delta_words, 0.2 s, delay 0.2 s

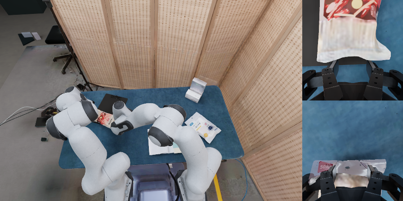R -253 1182 574, -14 99 4, -35 -1 -94, 50. L -501 1163 668, 15 99 -1, -32 4 -95, 50. Camera 1227, 0 82 57, 100 0 0

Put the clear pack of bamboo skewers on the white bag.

R right 95 up 42 near 9 tipaway 1 cw 3 tipleft 3 L right 151 up 22 near 18 tipnear 3 cw 5 tipright 3 open 1
